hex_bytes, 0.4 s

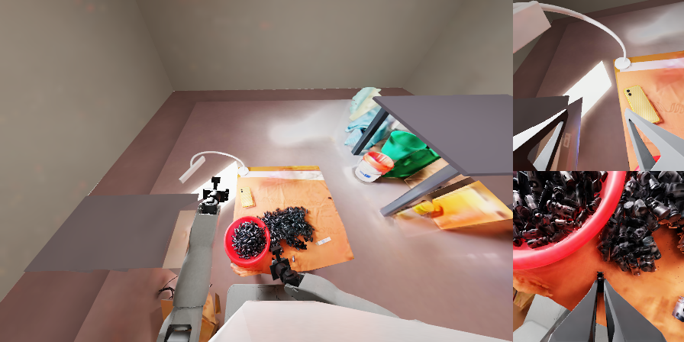R 95 925 116, -24 86 45, 94 8 35, 9. L -228 714 447, -9 58 81, 99 15 0, 89. Base. Camera 938, 0 77 64, 100 0 0

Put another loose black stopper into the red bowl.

84E8347937C37FD7D5FFF800800800800800800020800800800
